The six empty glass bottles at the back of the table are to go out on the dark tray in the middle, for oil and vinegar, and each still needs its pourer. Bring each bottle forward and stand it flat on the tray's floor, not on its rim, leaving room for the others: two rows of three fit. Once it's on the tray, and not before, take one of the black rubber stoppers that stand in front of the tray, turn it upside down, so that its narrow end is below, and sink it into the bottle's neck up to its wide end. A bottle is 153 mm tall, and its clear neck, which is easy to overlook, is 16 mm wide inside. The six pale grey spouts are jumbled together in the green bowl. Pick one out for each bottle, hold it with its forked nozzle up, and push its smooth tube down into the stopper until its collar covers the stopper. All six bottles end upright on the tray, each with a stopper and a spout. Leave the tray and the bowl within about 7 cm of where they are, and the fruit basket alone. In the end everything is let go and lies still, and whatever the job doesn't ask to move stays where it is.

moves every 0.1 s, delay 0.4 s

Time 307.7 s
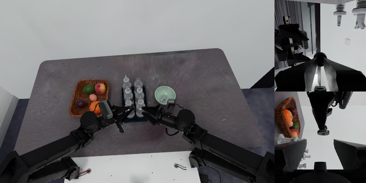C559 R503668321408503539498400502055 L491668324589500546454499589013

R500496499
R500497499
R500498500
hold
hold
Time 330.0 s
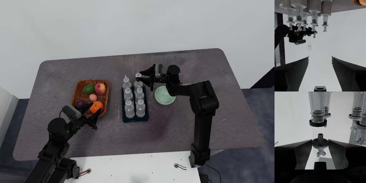C559 R497681380401495512488500401032 L450669328558516580419505558049

R499498503
R499499502
hold
hold
hold
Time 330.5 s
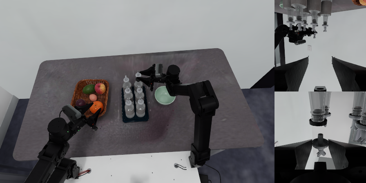C559 R497680380401495513487501401032 L450669328558516580419505558049

R500506501
R500511502501500501490
R500511502
R501508501
R501506500
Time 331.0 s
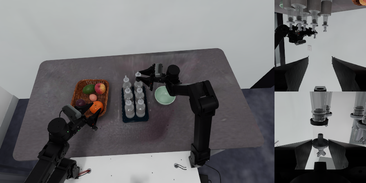C559 R497680381401495513487501401032 L450669328558516580419505558049

R501507500
R501509500
R501511500
R502511500
R502510499
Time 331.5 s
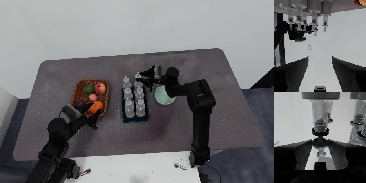C559 R496684381401494513487502401032 L450669328558516580419505558049

R502509499
R502510499
R502511499
R502509499
R501505499
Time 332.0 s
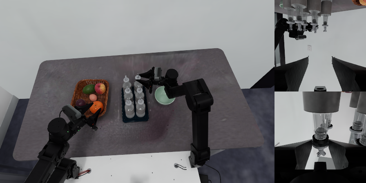C559 R496688382401493513486502401032 L450669328558516580419505558049

R501503499
R501504499
R501504499
R501504499
R501503499
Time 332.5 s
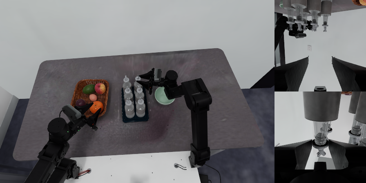C559 R496691382401493513486502401032 L450669328558516580419505558049

R501503499
R501503499
R501503500
R501503500
R501502500
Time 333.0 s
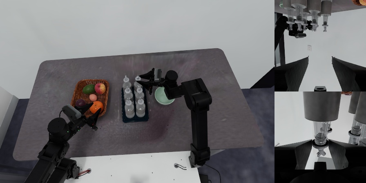C559 R497691382401493513486503401032 L450669328558516580419505558049

R500502500
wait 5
R500501500499500500518
R500501500499500500518
R512498498500500500516
R523486496505500501500
R531477495506500501500
R528474495506499501500
R523475495505499501500
R517480495504499501500
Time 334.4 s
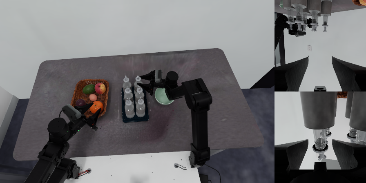C559 R500694381401496514486497401049 L450669328558516580419505558049

R521476495504500501500
R527471494505500501500
R519476496506500500500
R506486497505499500500
R498493498504499500500
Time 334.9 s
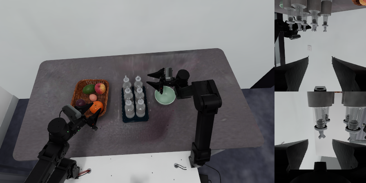C559 R512687380401495514486497401049 L450669328558516580419505558049

R498493499504499500500
R498493499504500500500
R498493499505500500500
R499493500504500501500
R500495500503500501500
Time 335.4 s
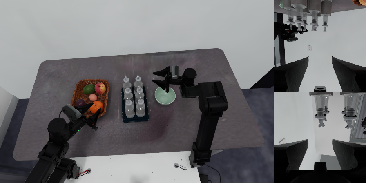C559 R518682379401495514486498401049 L450669328558516580419505558049

R500497501
hold
hold
hold
hold
